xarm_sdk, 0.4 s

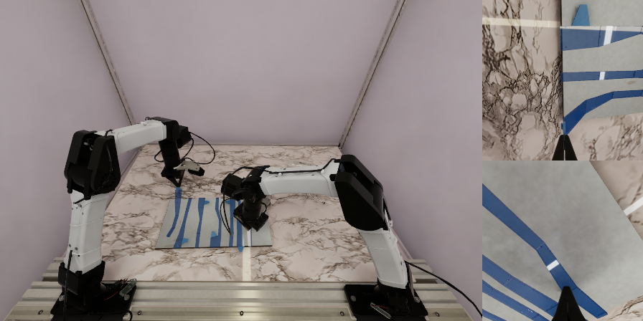R 210 -30 25, 2 3 -100, -65 -76 -4, 0. L 359 248 87, -14 -4 -99, -99 -3 14, 1. Camera -160 7 647, 77 -1 -64, 0 -100 2
right.set_servo_cartesian([209.8, -30.0, 25.3, -177.8, 0.4, -40.7])
right.set_gripper_position(0)
left.set_servo_cartesian([358.5, 248.0, 87.1, 171.8, -1.9, -87.7])
left.set_gripper_position(10)

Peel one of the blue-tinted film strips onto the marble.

right.set_servo_cartesian([207.5, -32.7, -4.5, -179.8, 0.2, -40.7])
left.set_servo_cartesian([362.4, 308.5, 135.6, 178.4, 9.2, -90.5])
left.set_gripper_position(0)
